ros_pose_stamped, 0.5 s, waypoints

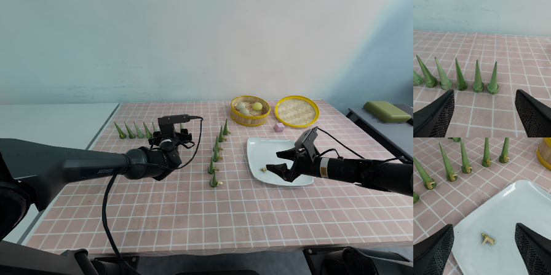R 281 -205 101, 59 54 -60, 67 -74 -1, 70. L 407 166 135, 91 10 -40, 10 -99 -1, 69. Camera 10 49 515, 69 -3 -72, -4 -100 0
right_pose: {position: {x: 0.2811, y: -0.2045, z: 0.1009}, orientation: {x: -0.836, y: -0.321, z: -0.414, w: 0.165}}
right_gripper: {position: 0.0698}
left_pose: {position: {x: 0.4066, y: 0.1663, z: 0.1350}, orientation: {x: -0.835, y: -0.039, z: -0.547, w: 0.032}}
left_gripper: {position: 0.0686}

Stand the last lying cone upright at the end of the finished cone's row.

right_pose: {position: {x: 0.2811, y: -0.2043, z: 0.1007}, orientation: {x: -0.836, y: -0.321, z: -0.414, w: 0.165}}
right_gripper: {position: 0.0705}
left_pose: {position: {x: 0.4055, y: 0.1664, z: 0.1361}, orientation: {x: -0.836, y: -0.039, z: -0.546, w: 0.032}}
left_gripper: {position: 0.0699}
